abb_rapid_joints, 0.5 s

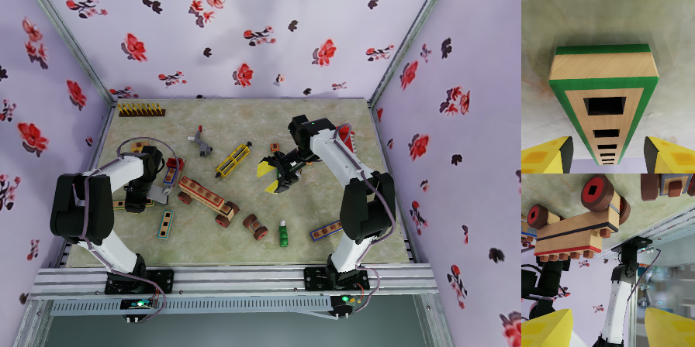R joints 18 101 84 -77 -55 79, 251 -79 187, -30 76 -57, -91 -42 -8, 48. L joints -4 100 56 -54 -29 79, 260 366 26, -9 50 -86, -99 -9 5, 47. Camera -121 -44 912, 48 -3 -88, -2 -100 2
T_ROB_R: MoveAbsJ [18.0,101.1,83.5,-77.3,-54.8,78.6], vmax, fine, tool0;
T_ROB_R: g_MoveTo 47.5;
T_ROB_L: MoveAbsJ [-4.3,100.1,56.0,-53.6,-29.2,79.2], vmax, fine, tool0;
T_ROB_L: g_MoveTo 47.4;

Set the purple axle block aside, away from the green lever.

T_ROB_R: g_MoveTo 47.7;
T_ROB_L: MoveAbsJ [-0.4,100.0,81.5,-77.6,-17.9,83.2], vmax, fine, tool0;
T_ROB_L: g_MoveTo 57.1;
